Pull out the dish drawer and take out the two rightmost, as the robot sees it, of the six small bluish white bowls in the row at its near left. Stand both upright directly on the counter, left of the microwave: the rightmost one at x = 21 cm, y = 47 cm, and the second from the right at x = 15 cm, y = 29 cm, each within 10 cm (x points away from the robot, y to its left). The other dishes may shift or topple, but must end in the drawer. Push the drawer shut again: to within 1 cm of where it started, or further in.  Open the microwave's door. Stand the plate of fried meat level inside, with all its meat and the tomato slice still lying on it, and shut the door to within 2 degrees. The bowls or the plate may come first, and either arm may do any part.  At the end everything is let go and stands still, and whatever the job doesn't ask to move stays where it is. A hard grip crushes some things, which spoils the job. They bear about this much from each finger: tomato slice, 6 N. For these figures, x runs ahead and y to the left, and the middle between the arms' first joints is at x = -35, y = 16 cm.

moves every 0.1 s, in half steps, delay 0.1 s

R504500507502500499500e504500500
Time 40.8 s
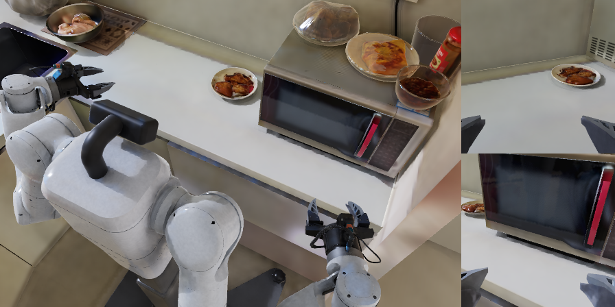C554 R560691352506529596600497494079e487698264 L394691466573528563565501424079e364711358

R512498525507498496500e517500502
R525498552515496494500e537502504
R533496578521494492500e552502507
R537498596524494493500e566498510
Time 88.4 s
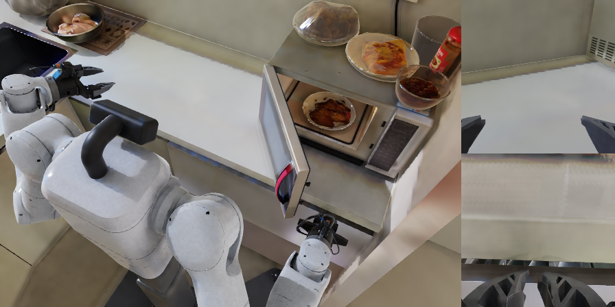C554 R574751371541545579589500454014e506690260 L394691466573528563565501424079e364711358

hold
L505500501e500500500
L517498506502502496500e504502502
L538492510503504494500e506504506
L557490515505506488500e509504508
L578486515505508485500e512506509
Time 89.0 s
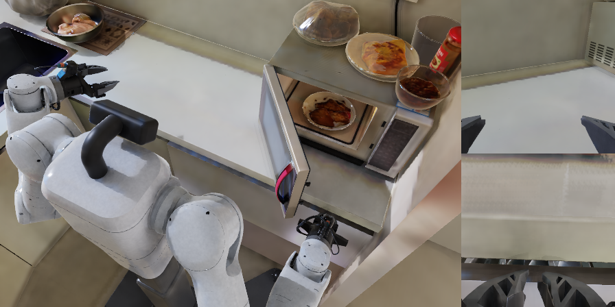C554 R574751371541545579589500454014e506690260 L399690467574524562564501423079e364711359

L592484516506510483500e514508513
L606476513506510478500e518508515
L619474510504510475500e521508516
L631470503500512472500e522508518
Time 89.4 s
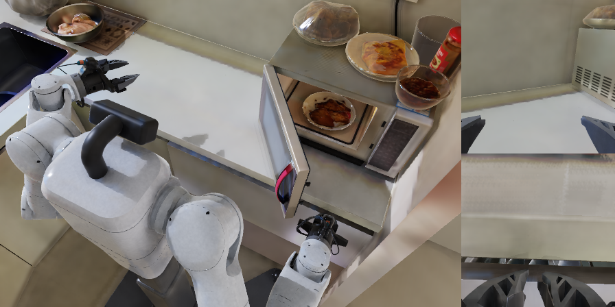C554 R574751371541545579589500454014e506690260 L418686471580511559560495420079e367713361

L636468496496512470500e523508519
L640468486494512469500e524508518
L644472477488512468500e527508519
L645474467484514468500e527508519
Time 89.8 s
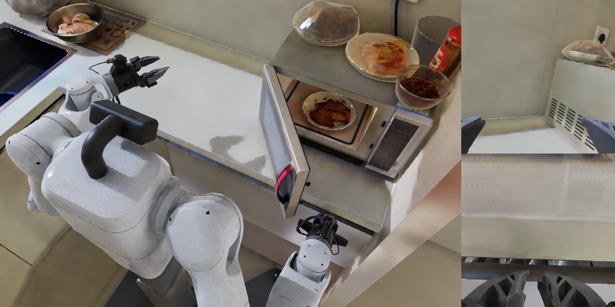C554 R574751371541545579589500454014e506690260 L445679471584494554552479417079e372714365

L645480456479514471500e528508521
L645488447472514475500e527506519
L642496434468516477500e527506519
L636506424467518482500e527504519
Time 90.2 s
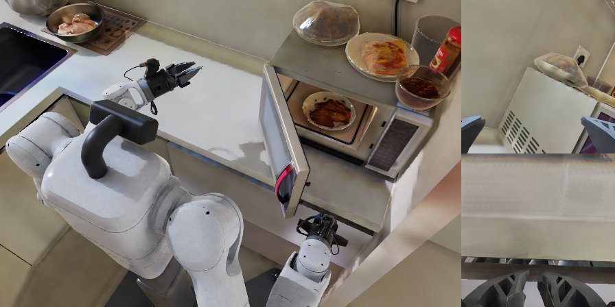C554 R574751371541545579589500454014e506690260 L473676463586486549538454420079e377716369

L630518413463518489500e526504517
L621524402462518494500e523502517
L613532391463520500500e523502517
L601536387465522504500e522502515
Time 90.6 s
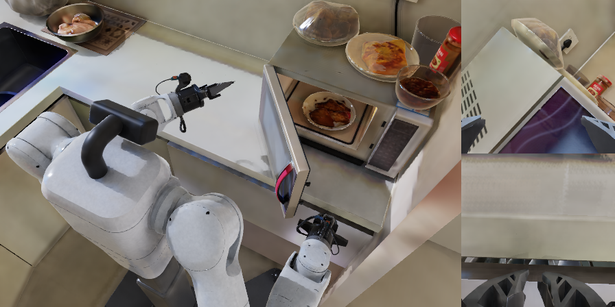C554 R574751371541545579589500454014e506690260 L498682445590493543526431433079e382717372

L586540386469522506500e521502513
L572542389472520512500e519500512
L559540394475518512500e516500512
L546532404481516511500e514500508
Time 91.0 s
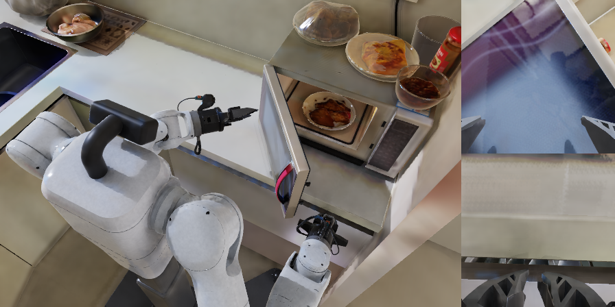C554 R574751371541545579589500454014e506690260 L515691423595508530523418447079e385717374

L532530419485514511500e510500506
L521520440491510508500e507500505
L512510465495506503500e505500504
L505500485e504500502
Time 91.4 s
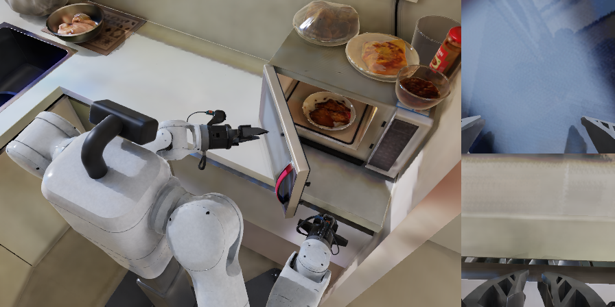C554 R574751371541545579589500454014e506690260 L521697409596517521525415453079e387717376

hold
hold
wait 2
R506506510500500500486 L500500500500500500460
R511510519500500500486 L500500500500500500460
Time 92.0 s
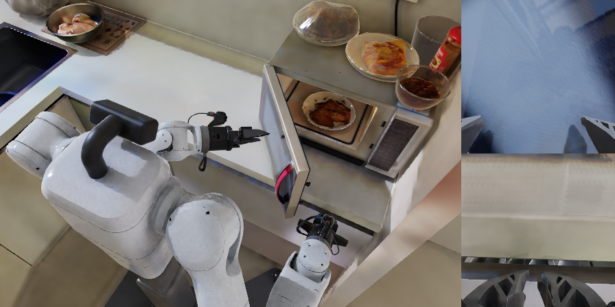C554 R574752371541545579589500454009e506691261 L521697408597517520524415454072e387717376

R513508527 L500500500500500500460
R514508529 L500500500500500500460
R514510529 L500500500500500500467
R513510527 L500500500500500500485
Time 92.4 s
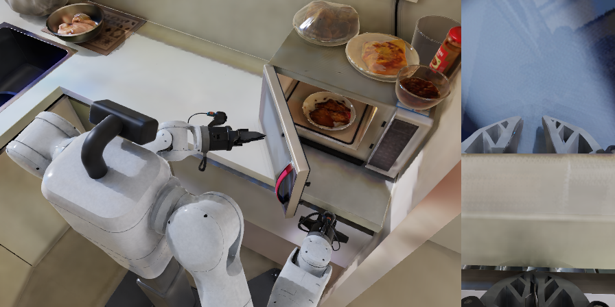C554 R577754375541545579589500454000e508694264 L521697408597517520524415454008e387717376

R515510526
R513506523
R512504521
R510506522
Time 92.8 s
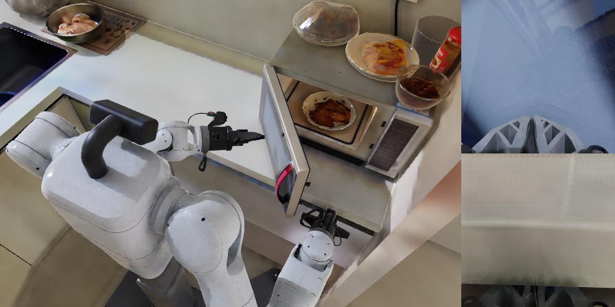C554 R579757379541545579589500454000e511696268 L521697408597517520524415454000e387717376

R507510512
R501512502
R497516495495498503500
R494522490491500505500
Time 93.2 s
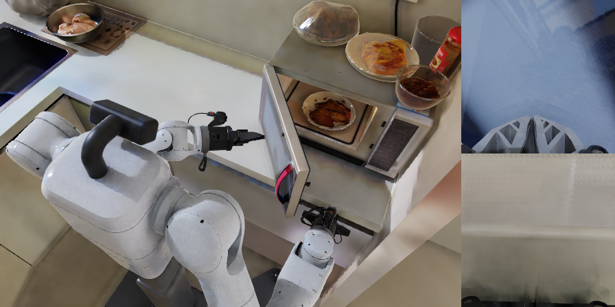C554 R580758381541544579589500454000e512698270 L521697408597517520524415454000e387717376

R491520484486500508500
R488520479483500510500
R486520471479500512500 L508500502
R483520466476500514500 L515500503
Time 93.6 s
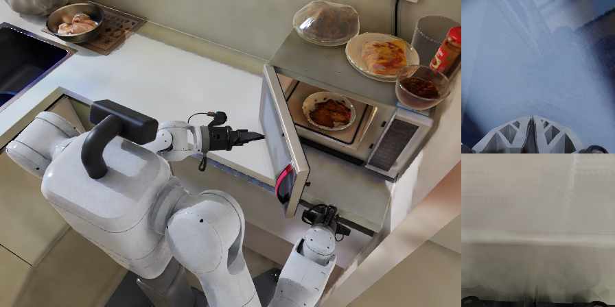C554 R579758380540551576589500454000e513696269 L521697408597517520524415454000e388717376

R481520463475500512500 L523500503
R480518461476500511500 L525500504
R479518459476498511500 L526500506
R484518468483498510500 L516502504
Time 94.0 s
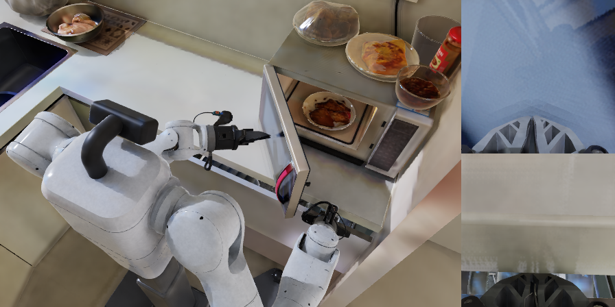C554 R577758375535564568589500454000e515693267 L526697408597517520524415454000e392717377

R485516470488500507500 L514502504500498500500
R480514465488500507500 L515502503
R478514462488500507500 L517502502500496500500
R479516464488500507500 L515502503
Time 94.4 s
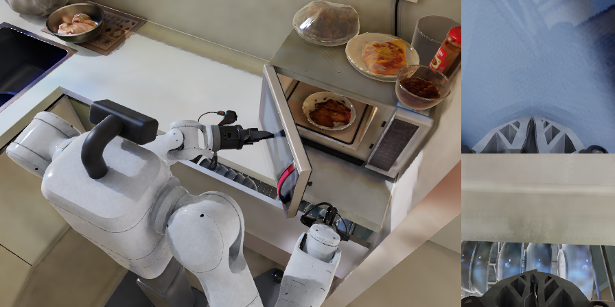C554 R575759370533570564589500454000e515690265 L529697409596517521525415454000e395717377

R479516464488500507500 L514500501501496502500
R478514462488500507500 L515500503
R479514464488500507500 L516500500500498500500
R480514465491500505500 L521500504500496500500
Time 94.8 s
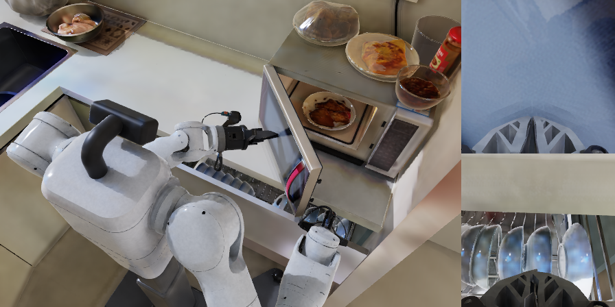C554 R572759365531574559589500454000e514688262 L532697410596517523527415455000e399717377

R481514467 L526500508500494500500
R481514467 L528500509
R480514465 L529502511500494500500
R480514465 L529502511500494500500
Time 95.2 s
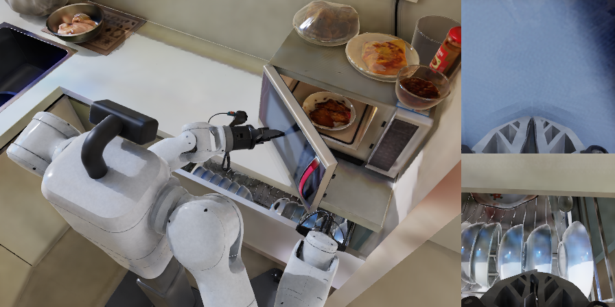C554 R570759361530575559589500454000e512686259 L537697411595517527528415456000e404717377

R480514465 L528502509500494500500
R480514465 L527502510500494500500
R483514471 L520502507
R483514471 L519502510501496502500
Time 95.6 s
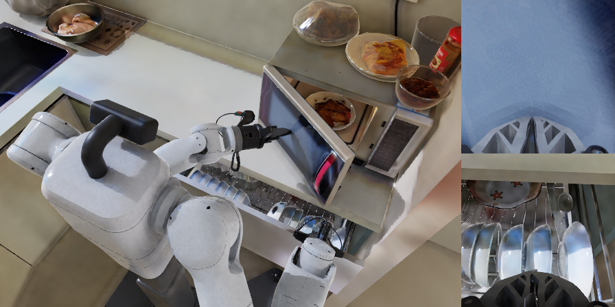C554 R567760356530575559589500454000e509683256 L542697413594517531529415457000e410716377

R482512469 L522500515501494502500
R480512465 L526500517500494500500
R480512465 L524500518500494500500
R480512465 L524502518500494500500
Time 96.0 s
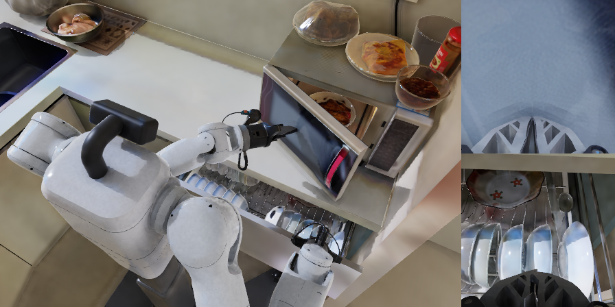C554 R565760352530575558589500454000e506681254 L547697415592517534531415458000e414715377

R481512467 L524502518500494500500
R480512465 L524502518500494500500
R484512472 L517500513
R484512472 L515500514500496500500
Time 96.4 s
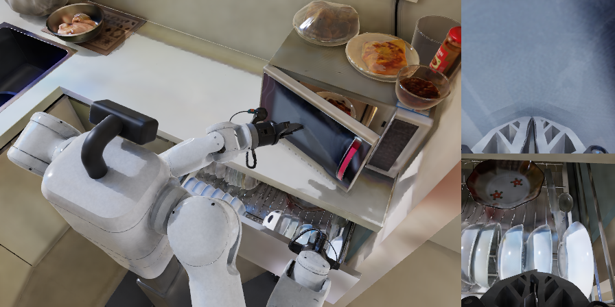C554 R563760348530575558589500454000e503678251 L552697419591517537533415460000e419713377

R483510471 L516500521500494500500
R481510467 L521500525503494501500
R481510467 L519500526503494501500
R481510467 L519500526500494500500
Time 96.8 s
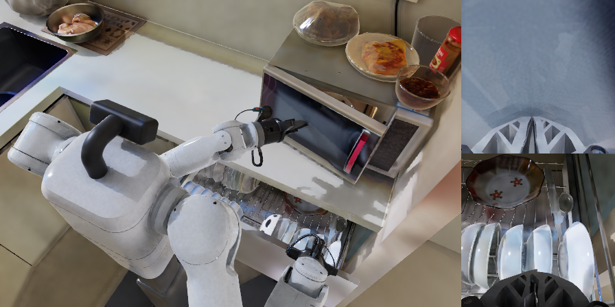C554 R561760344530575558589500454000e500675249 L555697422590517540534415460000e423711378

R481510467 L519500526500494500500
R481510467 L519500526500494500500e519484521
R485510474 L513500518e510488522
R484510472 L506500510
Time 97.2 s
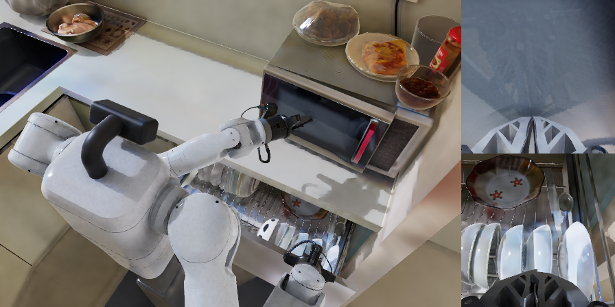C554 R559760339530575558589500454000e497672248 L559697426588517544535414462000e427709380

R483508471 L504502507
R482508469 L502502508500498500500
R483510471 L502502508
R484510472 L502500508e500494516
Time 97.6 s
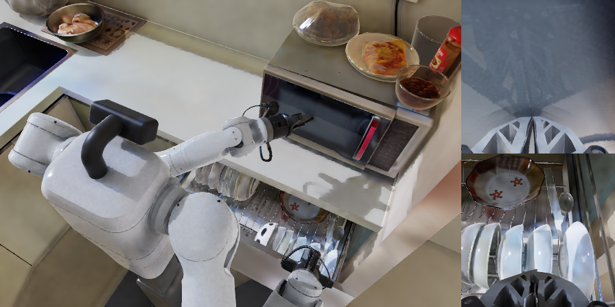C554 R556760336530575558589500454000e494670246 L560697428588517544536415462000e428708382

R485508474 L502500508e499494519
R486510476 L501500506
R487510477 L501502506501498502500
R488508479 L501502506
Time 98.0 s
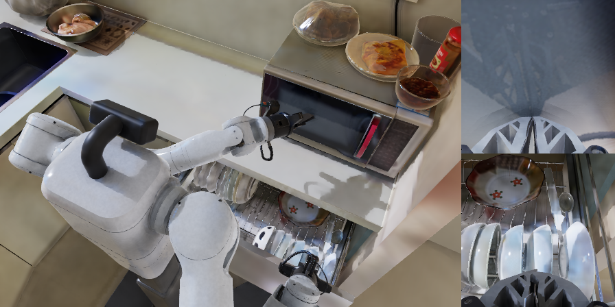C554 R555760332530576558589500454000e492668245 L561697428588517545536415463000e428707384

R488508479 L500502504
R489508481 L500502504
R492506486 L498502501500498500526e495498512
R494504490 L496500498500498500526e494498513
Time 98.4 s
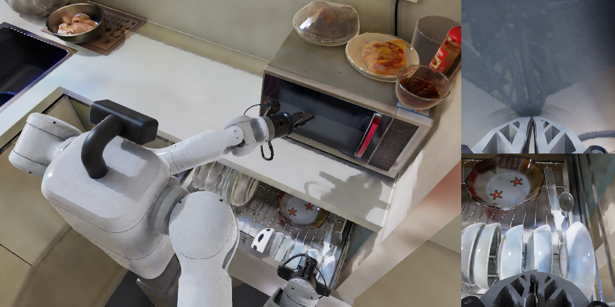C554 R554760330530576558589500454000e491666245 L561697429587518545536415463004e428707385

R495500491 L495500496503500501517
R496498493500500500500 L497500495
R497498495 L496502493
R496498498 L496504493
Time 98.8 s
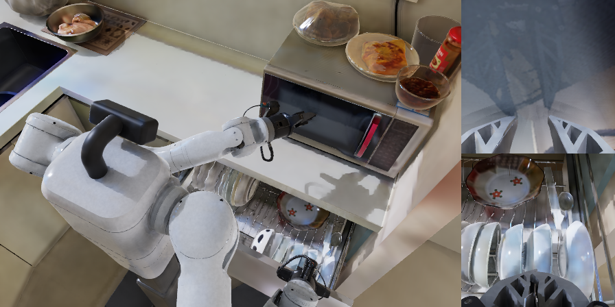C554 R553760329530576558589500454000e490666245 L560696428587517546536415462025e428707386

R497496499 L494506494
R497496499 L496504493
R498494501 L496504493
R498492501 L495504491
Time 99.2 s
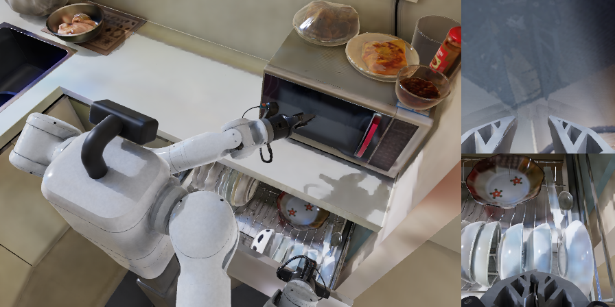C554 R553760329530576558589499454000e490665244 L560696427587517546536415462025e427707385

R498492501 L493504492
R498494501 L494504494e493500508
R499496503 L498504497e494498510
R499496503
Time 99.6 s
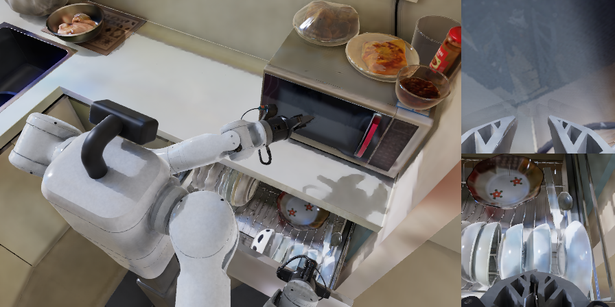C554 R553759329530576558589499454000e489664244 L559697425587517546537415463025e426708386

R499498503
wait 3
L501500495500502500500e498500504
L507498475503508501500e495496512
L512498449505518501500e489494525
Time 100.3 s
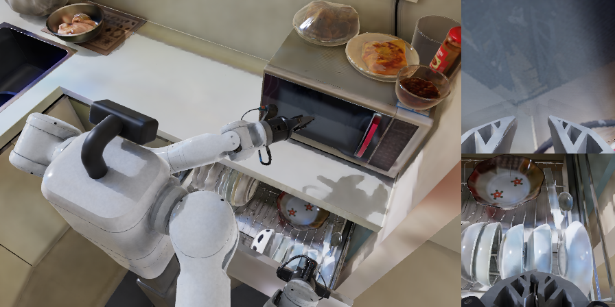C554 R553758329530576558589500454000e489664244 L559697424588518545536415462025e425707387

L514502425508526502500e485488539
L512516408510532506500e480482549
L503534392509538508500e476476558
L485558386509542516500e470470564
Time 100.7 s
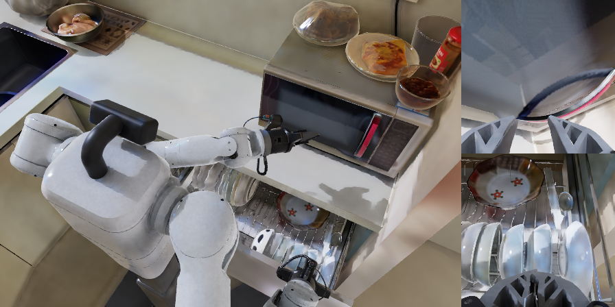C554 R553758329530576558589500454000e489664244 L561700408594519527530418452025e422704395

L464588389506542522500e465464567
L439612399503540529500e461456569
L413634416501536534500e457450569
L388646438497532539500e453446566
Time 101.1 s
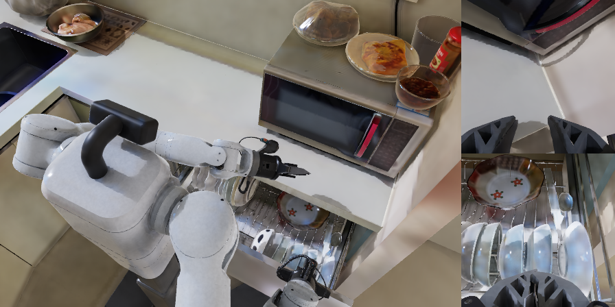C554 R553758329530576558589500454000e489664244 L552720386593535500529423443025e415697409

L364652461493526543500e449442559
L348648484489518545500e448440553
L336636500487508545500e448438546
L334618513486502543500e449440539
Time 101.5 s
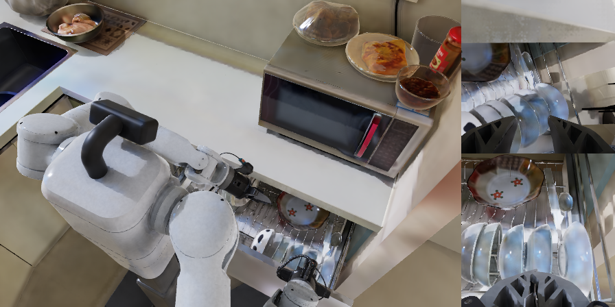C554 R553758329530576558589500454000e489664244 L523751379577562482544429444025e404685420

L337598518485498541500e451444531
L349576522484492537500e454450524
L369556520486490531500e459456517
L393540515489490525500e468466512
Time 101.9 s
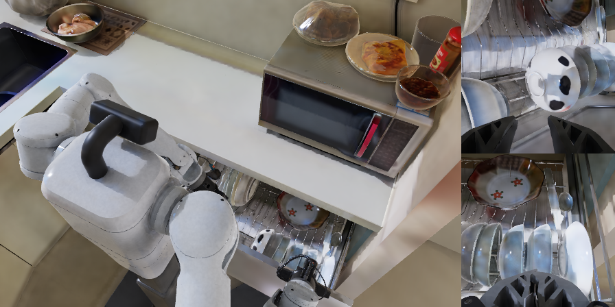C554 R553758329530576558589500454000e489664244 L491770383557578476565438455025e394675427

L423526510492492518500e476474507
L454514504496494509500e486486504
L484504500e494494501
L496500498
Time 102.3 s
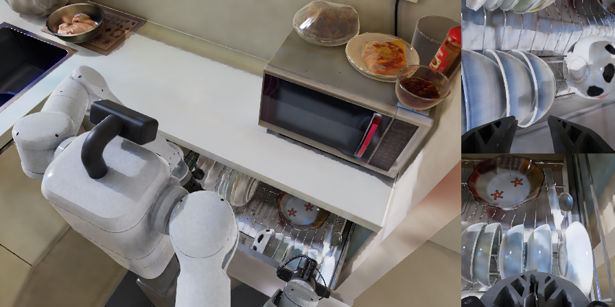C554 R553758329530576558589500454000e489664244 L477775385550583475574444462025e390670428

hold
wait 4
R499498498502500499500 L506508494498502501491
R497494495 L513518490498500501491
R496496489 L518524487500500500495
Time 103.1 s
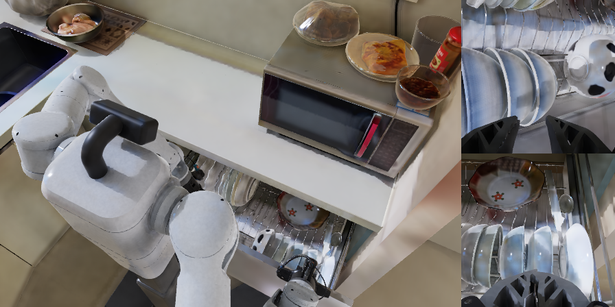C554 R553758329530575558589500454000e489664244 L478776385550583474574444462019e391670428

R497496490 L517524486
R495496491 L516524488
R495494491 L517524490
R497496490 L514520492
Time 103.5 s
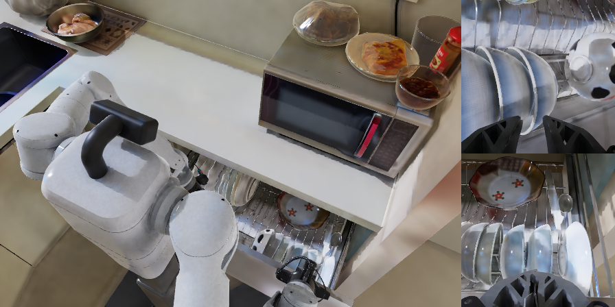C554 R552757328530575558589500454000e488663244 L481781383549583474574444462017e395674427

R496494489502500499500 L514520492
R494490485 L516524491
R493490483 L516524488
R495494487 L511518491
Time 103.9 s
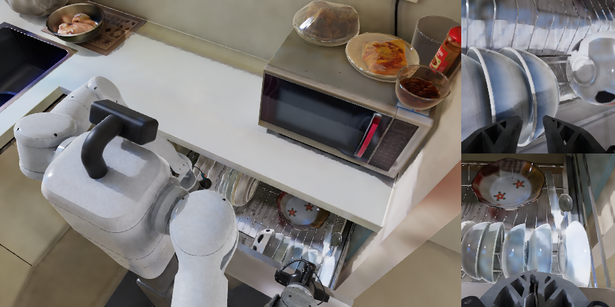C554 R551755326530575559589500455000e486661243 L484785381550583474574444462017e399677425

R494496485503502498500 L516512491
R492496482 L523508487
R490502478502502499500 L526506485
R492502482 L524508486
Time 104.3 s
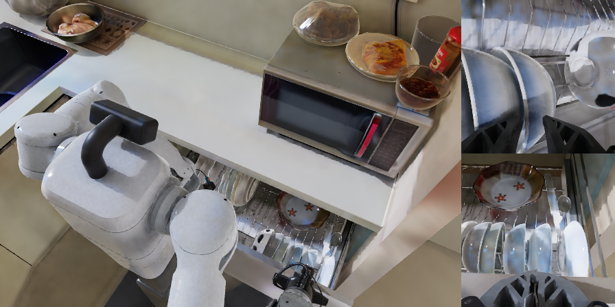C554 R550754324531573561589500454000e483658243 L487788379550583474574444462017e402680424

R493504483 L526508485
R495502487502500499500 L527508482
R495502487 L528506484
R495504484 L526506485
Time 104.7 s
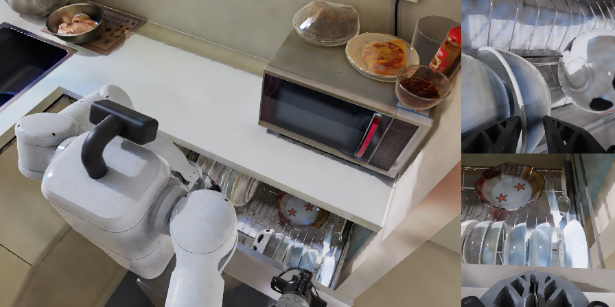C554 R549754322532572562589500454000e481657243 L492789377550583474574444462017e407682422

R494504485 L526508485
R495502487502500499500 L520508486
R496504489 L522506485
R496506489 L524508486
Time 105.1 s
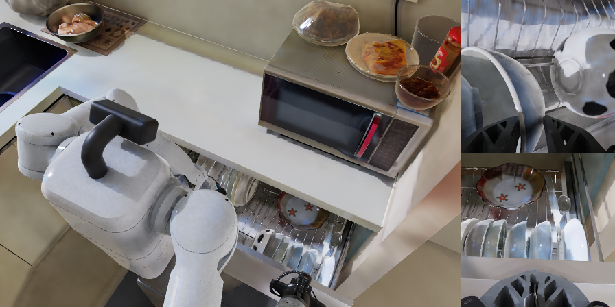C554 R548754320532571563589500455000e480656243 L497790375550583474574444462017e411684420

R497504490 L528508484
R496504489 L525508483
R496506489502502499500 L527506482
R496506489 L527508482
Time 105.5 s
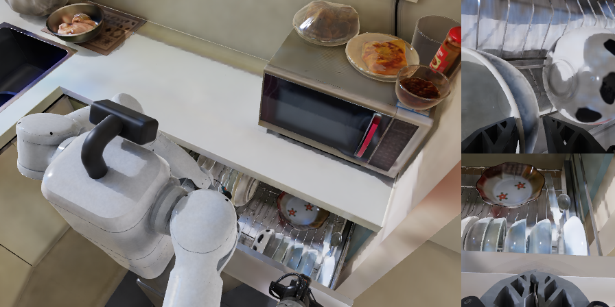C554 R548754319532571563589500455000e480656243 L502792372550583475574444462017e415687417

R497506490 L527508482
R498504492 L525508483
R496504493 L518506487
R495512491503500498500 L508504493500500500483
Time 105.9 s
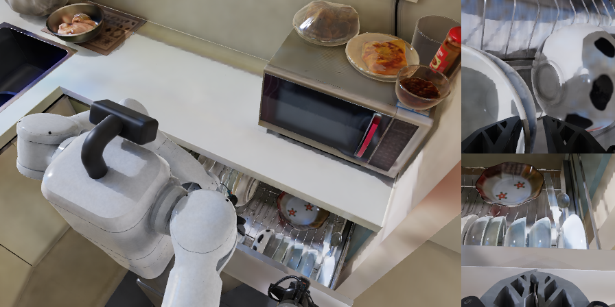C554 R547755318533570563589500454000e479656243 L507793369550583474573444462017e419688415

R496522489 L501502497500500500483
R497524490 L501502497499500503494
R499518498502500499500 L509496492499500503495
R501516502 L518490487501500502495
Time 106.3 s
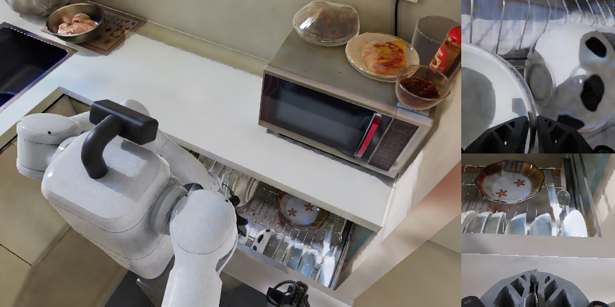C554 R547759317533569564589500454000e479658243 L509792368550583474573444462005e420689414

R501516502502500499500 L524484486
R501510502 L520486491
R502506499 L512482497
R502506499 L505478501
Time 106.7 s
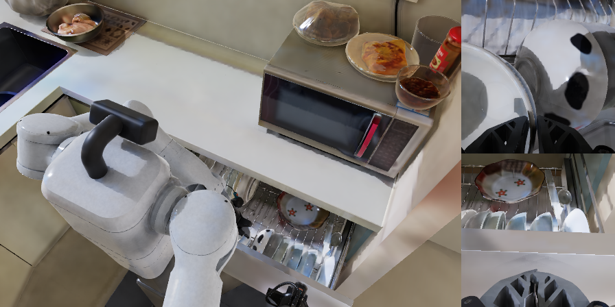C554 R547761317533568565589500454000e479661244 L511790366549583474574444462005e423688413

R502506499502500499500 L504476500
R500506500 L503478501
R499506498 L504480500
R499506498 L504482500
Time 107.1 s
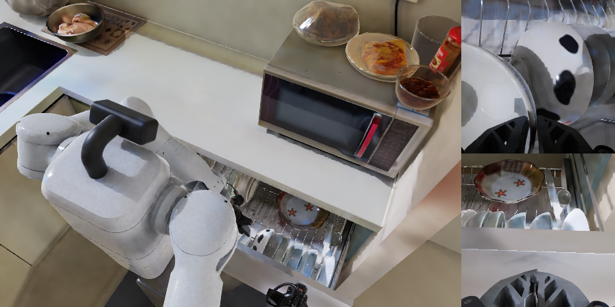C554 R547762317534568565589500454000e479661244 L512786366549583474574444462005e422686415

R499504498 L504484500
R500504500 L503484501
L503484501
R500504500 L504486500
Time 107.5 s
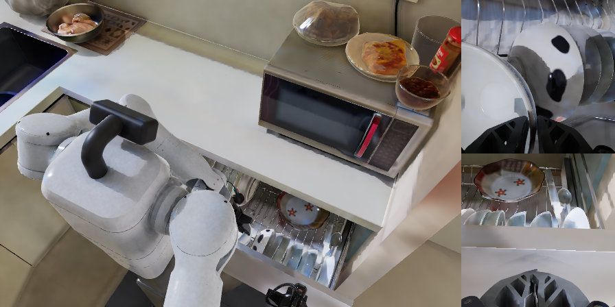C554 R547762317533568565589500454000e479662244 L512783366549583474574444462005e422685416

R500504500 L504488500
L503490501
R501504497 L503490501
R501504497 L503490501
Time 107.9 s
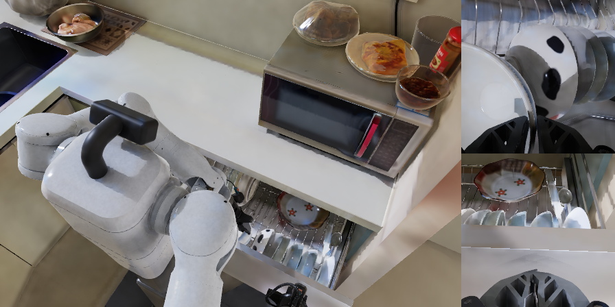C554 R547763318533568566589500454000e479662244 L512782366549583474573444462005e421684417

R500502500502500499500 L504490500
R500502500 L503490501
R499504498 L503490501
L503490501
